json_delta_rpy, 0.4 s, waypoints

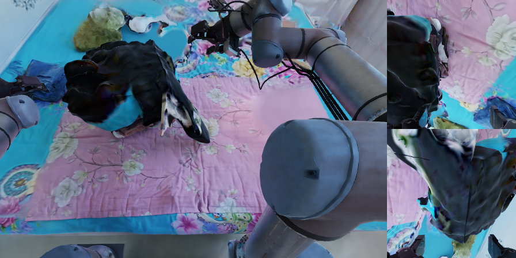R 667 -31 384, 36 65 -66, -20 75 63, 87. L 496 522 319, 65 -13 -75, -27 89 -38, 87. Camera -5 -3 828, 57 -2 -82, -1 -100 1

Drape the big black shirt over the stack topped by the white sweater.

{"right": {"position": {"x": -52.6, "y": -31.1, "z": 38.1}, "rotation": {"roll": -12.9, "pitch": -8.5, "yaw": -5.0}}, "left": {"position": {"x": -67.6, "y": 28.2, "z": 37.1}, "rotation": {"roll": -1.8, "pitch": -1.2, "yaw": -0.6}}}
